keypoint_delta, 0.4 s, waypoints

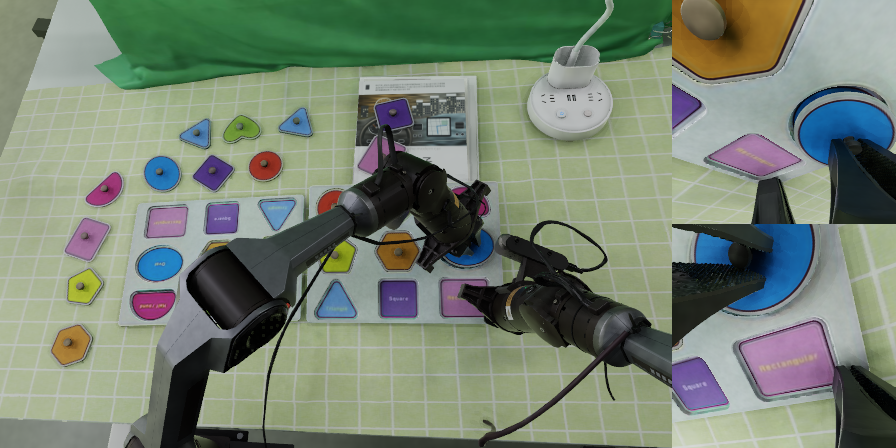R 138 815 220, -15 95 26, 91 24 -34, 5. L 104 784 315, 39 92 -2, 63 -25 74, 12. Camera 837, -11 90 41, 99 12 0

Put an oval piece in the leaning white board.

R502507497508504493500500495 L492504501497501495503499501
